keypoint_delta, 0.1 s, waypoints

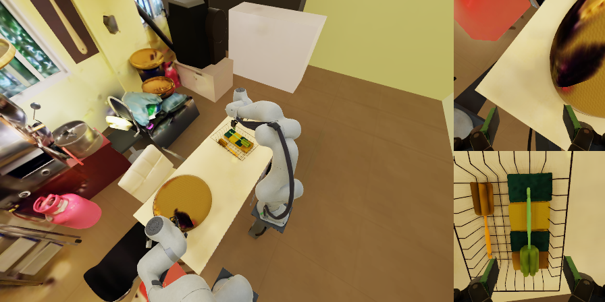R 87 988 941, 0 100 0, 68 0 74, 88. L -269 991 111, 0 100 -1, -17 1 99, 88. Camera 1184, 0 82 57, 100 0 0

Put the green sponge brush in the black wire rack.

done
